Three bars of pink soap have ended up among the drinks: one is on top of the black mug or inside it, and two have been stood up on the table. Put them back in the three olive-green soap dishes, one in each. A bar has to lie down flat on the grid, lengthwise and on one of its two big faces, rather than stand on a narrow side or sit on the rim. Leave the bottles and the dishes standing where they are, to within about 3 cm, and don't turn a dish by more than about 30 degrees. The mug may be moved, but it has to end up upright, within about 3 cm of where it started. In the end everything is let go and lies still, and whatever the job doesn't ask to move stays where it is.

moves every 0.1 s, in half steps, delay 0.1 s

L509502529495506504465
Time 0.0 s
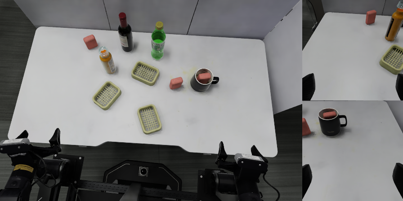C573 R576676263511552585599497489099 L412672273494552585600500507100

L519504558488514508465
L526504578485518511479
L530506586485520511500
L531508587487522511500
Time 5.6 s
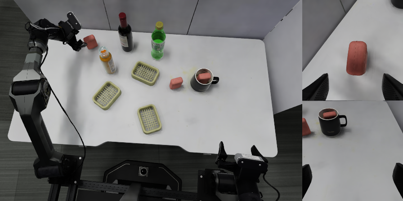C573 R576676263511552585599497489099 L423709386532585541555518418065

L522524518
L519516517
L517512516
L517514516
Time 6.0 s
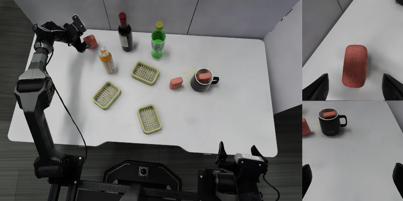C573 R576676263511552585599497489099 L426714388532585541554519418065

L516514515
L515512513
L515512513
L515512513
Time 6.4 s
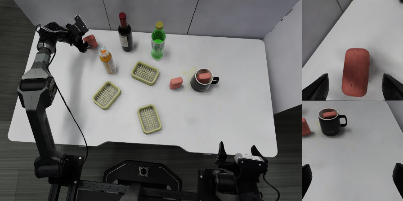C573 R576676263511552585599497489099 L427717390532585541554519418065

L515508513
L513504509
L512500506
L509498505
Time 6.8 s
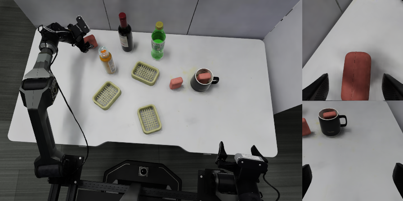C573 R576676263511552585599497489099 L427718391533585541553519418065

L509498505
L509498505
L509498505
L509498505
L508498503
L508498503
L508498503
L506498504
L505498502
L505500502
L505500502
L505498502
L505500502
L505500502
L505500502
L505500502
L505500502499498498460
L505498502499498498460
L505498502501500497466
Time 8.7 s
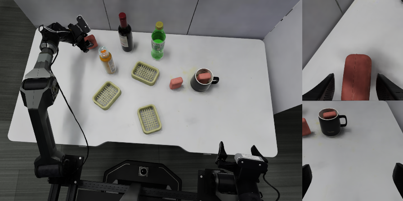C573 R576676263511552585599497489099 L428718391533585542554519418033

L503498501500500500484
L502498499500500500485
L502498499500500500485
L490462489499498498490
L478428482496494497490
L456430463493486495490
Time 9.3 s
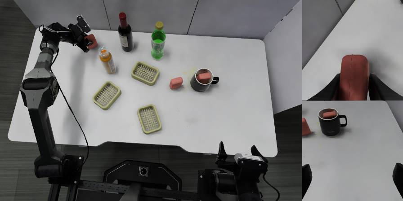C573 R576676263511552585599497489099 L428716390534585540555517418032

L437442452493480495490
L421462447493476495490
L442478461496482495490
L447482463497482495490
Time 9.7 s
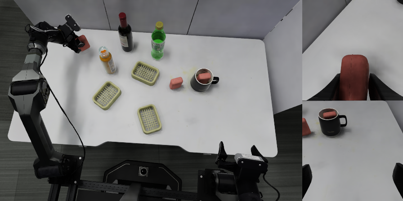C573 R576676263511552585599497489099 L418711382531587539564511424032

L444480458497480495490
L438480450497478493490
L452480465500482496490
L447484463500482496490
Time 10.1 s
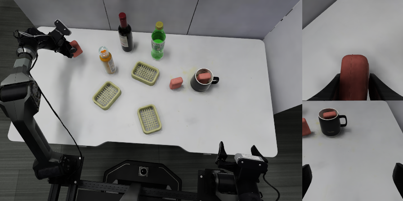C573 R576676263511552585599497489099 L411710375530587538571506430032

L444488456499480494490
L442490448497478495490
L452490461500482496490
L462502472501486497490
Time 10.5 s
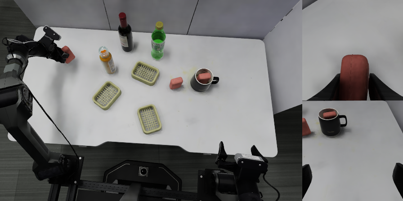C573 R576676263511552585599497489099 L401711367528588539580501440032

L470512479501490497490
L477516480502492499490
L479514484502494499490
L481510487
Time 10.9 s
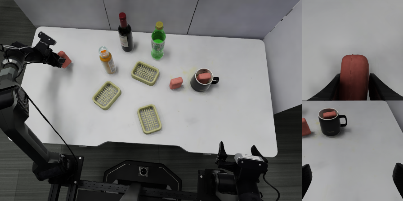C573 R576676263511552585599497489099 L398715363528588539583499444032

L482504491504496500490
L488500493
L493502495
L495502498
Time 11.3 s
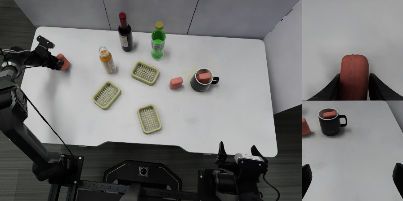C573 R576676263511552585599497489099 L396717362527587540583499445032

L496504500
L496502500
L496504497
L496508497
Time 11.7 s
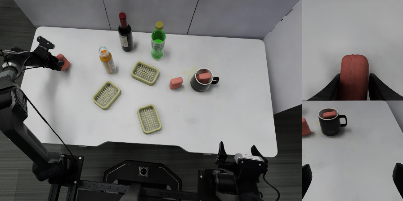C573 R576676263511552585599497489099 L396718362527587541583500445032

L498506496
L496504497
L497504495497498499514
L497504495
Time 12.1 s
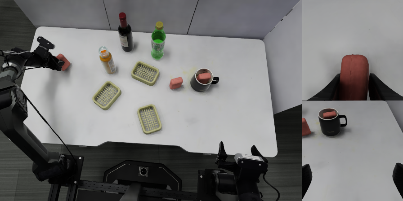C573 R576676263511552585599497489099 L396718363527587542584501445033

L497504495497500499496
L497504495498500501490
L497504495498500501495
L497504495
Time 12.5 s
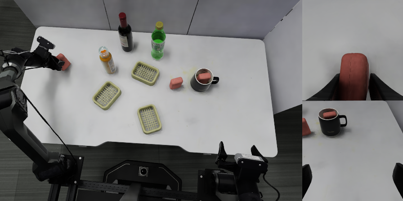C573 R576676263511552585599497489099 L396718363527587542584500445034

L496504495
L496504495
L497504495500500500507
L497504495500500500507
L497504495
L498504496
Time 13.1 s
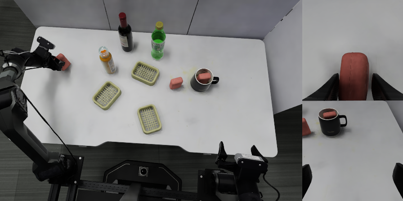C573 R576676263511552585599497489099 L396718362527587542584500446040

L498502496
L498502496
L501502497497500499513
L501502497497500499513
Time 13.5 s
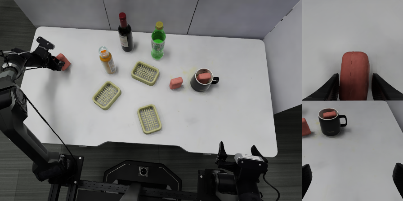C573 R576676263511552585599497489099 L396718362527587542584501446043

L501502497499502498506
hold
hold
hold
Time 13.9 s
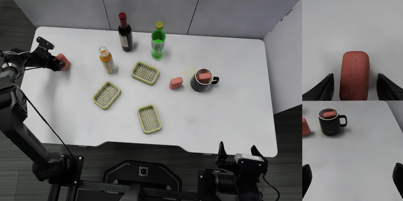C573 R576676263511552585599497489099 L396718362527587542584501446052

hold
hold
hold
hold
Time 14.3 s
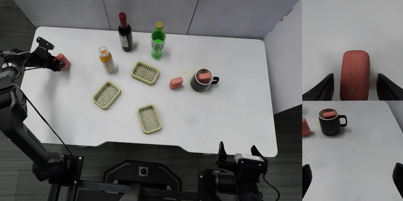C573 R576676263511552585599497489099 L395719362527587542584500446052

hold
L497458488499502503500
L491416480498504505500
L492418479499516516533
L496436482498526528533
L502468486497532535519
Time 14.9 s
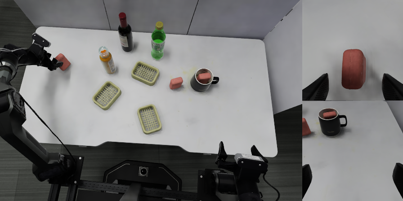C573 R576676263511552585599497489099 L394709360525589539580504440082

L509484487495536536500
L514486491496538537500
L511486495498540537500
L509484496498540537500
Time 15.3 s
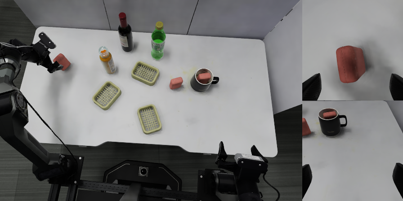C573 R576676263511552585599497489099 L396708358515594532564515425084

L507486497498540537500
L508486498498540538500
L508486498498540538500
L509484500498538537500
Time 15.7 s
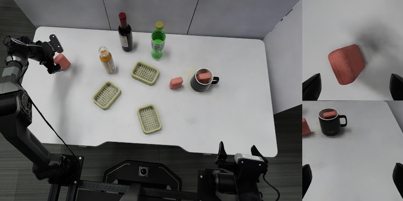C573 R576676263511552585599497489099 L398708357504596526543522412084

L508484498498538537500
L506484499498538537500
L507484501498540538500
L506486499496540537500
